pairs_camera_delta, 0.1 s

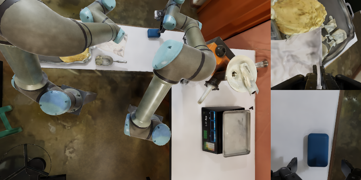R 185 -505 969, -18 1 98, -9 -100 0, 87. L -346 -470 841, -69 -7 72, -64 -42 -65, 8. Camera 1051, 18 -2 -98

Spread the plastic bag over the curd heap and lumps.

R: position x=+0 y=+0 z=+0 grip=+1 | L: position x=-14 y=-3 z=-6 rotation rx=+0.5 ry=-0.1 rz=+0.1 grip=-8
